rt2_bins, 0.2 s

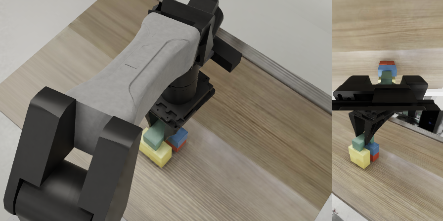R 257 82 82, 0 0 -100, -3 -100 0, 26. Camera 49 -107 750, 33 28 -90, 64 -77 0

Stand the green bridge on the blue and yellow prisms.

0 127 129 130 128 127 129 79
